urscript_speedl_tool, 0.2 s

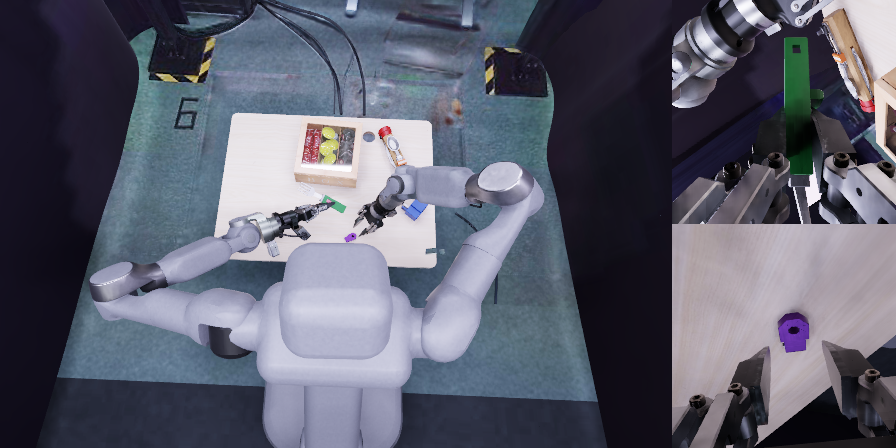R 81 1328 399, -45 86 -24, 47 0 -88, 38. L -11 1174 444, 88 20 43, -39 82 43, 14. Camera 1374, 0 95 30, 100 0 0

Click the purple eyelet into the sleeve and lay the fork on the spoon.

speedl(in_tool([-0.002, 0.000, 0.012, 0.02, 0.02, -0.05]), a=5) # right
rq_move(142) # right
speedl(in_tool([-0.004, 0.003, -0.008, -0.05, -0.04, -0.03]), a=5) # left
rq_move(255) # left
